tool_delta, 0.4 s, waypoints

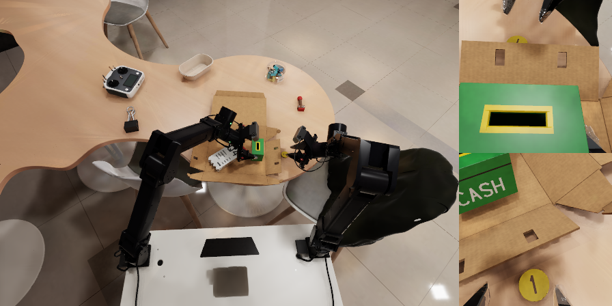R 257 822 518, -71 62 34, 51 11 85, 45. L 106 818 529, 80 59 -6, -7 -1 -100, 78. Camera 875, 0 85 53, 100 -1 0

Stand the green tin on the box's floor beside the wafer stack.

R484511490513511474499 L500500500500500500493
